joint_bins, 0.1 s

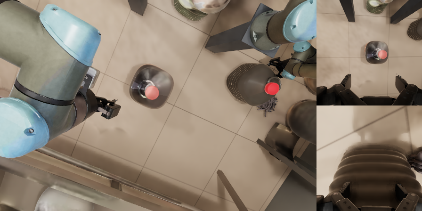R joints -1 11 82 -164 -123 122, -16 -722 152, -54 27 -80, -45 -90 0, 88. L joints 267 -95 101 -96 -84 -3, -461 170 988, 0 -12 -99, 0 -99 12, 87. Camera -314 85 1531, -18 -14 -97, 43 -90 5

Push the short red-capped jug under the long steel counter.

127 128 129 126 128 126 255 128 128 128 128 128 128 253
